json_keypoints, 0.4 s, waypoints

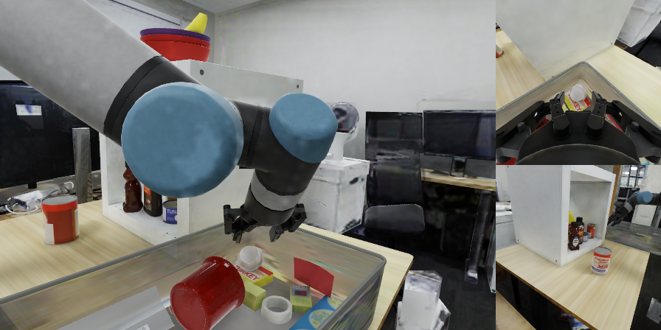R 584 -310 103, 45 49 -75, 73 -68 -1, 58. Camera 140 -600 330, 80 57 -18, 58 -81 4
{"arm": {"points": [530.0, -368.8, 192.8, 555.6, -283.5, 103.5, 612.4, -336.3, 103.0]}}

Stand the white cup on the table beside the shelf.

{"arm": {"points": [553.5, -355.7, 155.1, 568.3, -267.4, 66.3, 631.6, -312.2, 66.1]}}
